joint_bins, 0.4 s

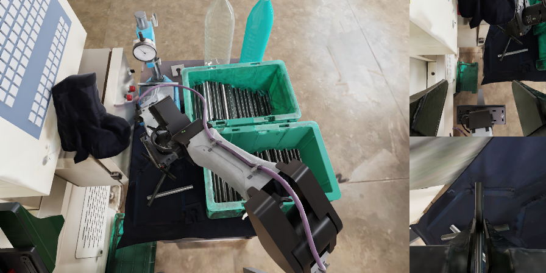R joints 37 120 86 -22 -24 5, 347 120 65, 17 63 -75, 67 -63 -38, 10. L joints 8 48 93 -81 7 5, 155 234 369, 81 -1 -59, -1 -100 0, 87. Camera 107 -10 706, 43 -2 -90, -5 -100 0

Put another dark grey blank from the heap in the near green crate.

128 127 126 130 128 132 0 128 128 128 128 128 128 255
